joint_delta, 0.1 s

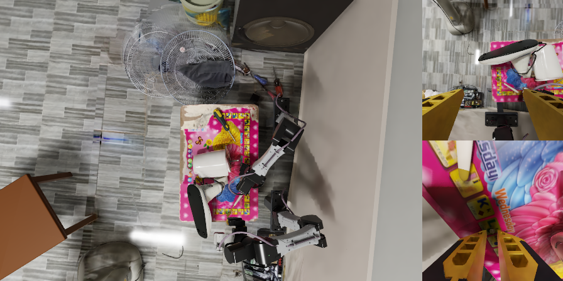R joints 59 109 66 -47 1 -12, 166 44 15, 1 1 -100, 95 -32 1, 15. L joints 13 77 97 -84 5 12, 273 287 310, 45 1 -90, 1 -100 -1, 94. Camera 357 -47 1529, 0 -4 -100, -100 -4 0

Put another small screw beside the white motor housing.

R494458526428500517502
